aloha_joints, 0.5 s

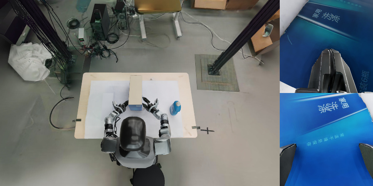R joints -38 -14 5 49 95 42 21, 347 -44 83, 70 68 -24, -30 -3 -96, 82. L joints -23 13 11 28 -97 44 0, 340 76 84, 78 -58 -25, 30 0 95, 0. Camera -17 -9 1191, 37 0 -93, 3 -100 2
[-0.408, 0.230, 0.187, 0.488, -1.691, 0.768, -0.004, 0.00, -0.659, -0.242, 0.079, 0.857, 1.650, 0.727, 0.362, 1.00]

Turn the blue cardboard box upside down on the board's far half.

[-0.454, 0.269, 0.274, 0.591, -1.595, 0.930, -0.133, 0.00, -0.756, -0.294, 0.132, 1.039, 1.581, 0.810, 0.571, 1.00]
